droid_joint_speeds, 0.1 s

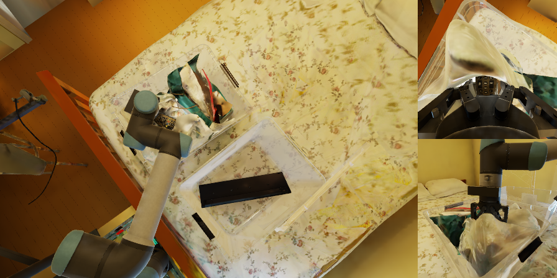R joints -142 -65 78 -104 -79 -83, 416 553 252, -9 16 -98, 86 52 0, 68. Camera 474 206 1301, 8 11 -99, 81 -58 0

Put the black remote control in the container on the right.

[0.00, 0.00, 0.03, -0.03, 0.00, 0.00, 0.24]
